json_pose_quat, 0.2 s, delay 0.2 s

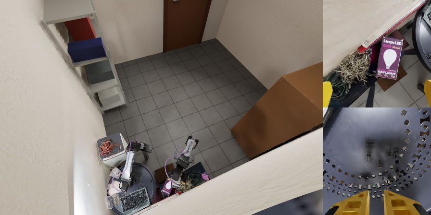R 356 -227 70, 2 0 -100, -25 -97 -1, 11. L 281 172 297, 46 0 -89, -1 -100 0, 93. Camera 448 92 1635, -52 -13 -85, -24 97 0
{"right": {"position": [0.356, -0.227, 0.070], "rotation": [0.003, -0.992, 0.127, -0.010], "gripper": 0.011}, "left": {"position": [0.281, 0.172, 0.297], "rotation": [0.000, 0.971, -0.006, 0.238], "gripper": 0.093}}

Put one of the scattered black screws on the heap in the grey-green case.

{"right": {"position": [0.357, -0.225, 0.052], "rotation": [-0.001, -0.992, 0.128, -0.006], "gripper": 0.010}}
